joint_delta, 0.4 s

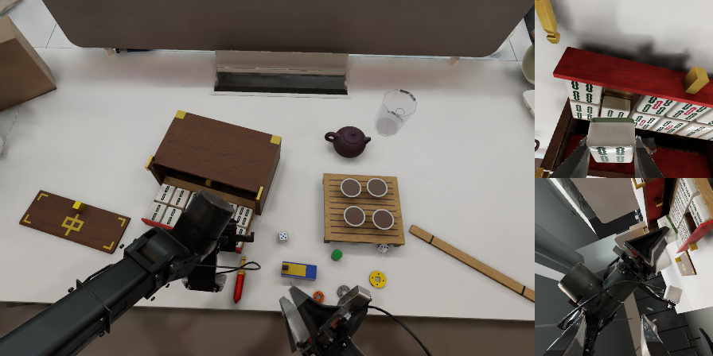R joints 56 70 9 62 12 112, 220 -38 172, 72 70 0, -26 27 -93, 43. L joints -34 96 68 -33 -13 151, 360 107 92, 47 -9 -88, 4 100 -7, 33. Camera 154 -3 750, 44 2 -90, 5 -100 0

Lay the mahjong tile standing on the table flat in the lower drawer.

R500500500500500500501 L515530528472533631467
